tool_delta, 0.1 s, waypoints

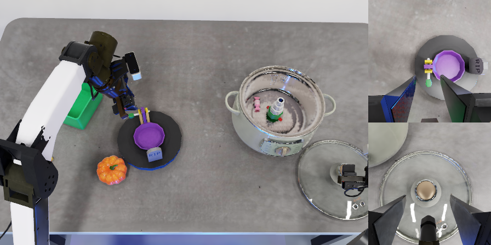R 454 799 296, 2 85 53, 100 0 -3, 65. L -128 753 477, 40 91 12, 30 -1 -95, 37. Camera 904, 1 88 48, 100 -1 0

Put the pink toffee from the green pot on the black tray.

R500500501501500500501 L500499500500501500501
